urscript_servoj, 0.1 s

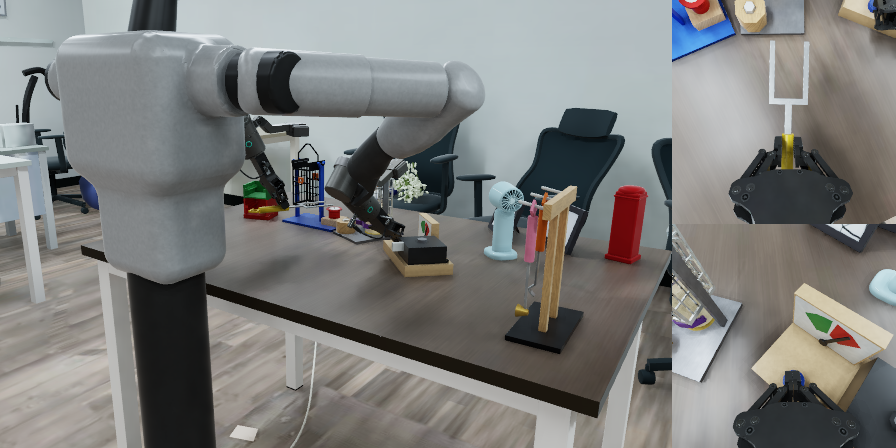R joints 87 33 -125 -104 119 -20 -60, 524 -154 41, 76 -8 -64, -10 -99 0, 0. L joints -84 48 95 -123 -134 31 62, 391 79 117, 41 -21 -89, -45 -89 0, 14. Camera -606 -781 417, 79 56 -26, 58 -81 0
servoj([1.5270, 0.5837, -2.1788, -1.8112, 2.0846, -0.3505, -1.0507]) # right
rq_move(255) # right
servoj([-1.4734, 0.8385, 1.6633, -2.1500, -2.3355, 0.5470, 1.0828]) # left
rq_move(206) # left

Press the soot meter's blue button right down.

servoj([1.5613, 0.5962, -2.1691, -1.8632, 2.1006, -0.3403, -1.0880]) # right
rq_move(255) # left
